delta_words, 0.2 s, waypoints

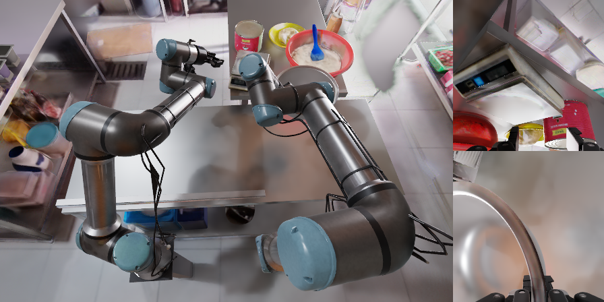R 200 745 605, 45 85 26, -74 52 -42, 14. L -55 793 912, 58 61 54, -68 0 73, 53. Camera 1056, -2 88 48, 100 2 0

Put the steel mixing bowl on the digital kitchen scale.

R left 40 up 28 away 6 tipaway 0 close 14 L right 0 close 1
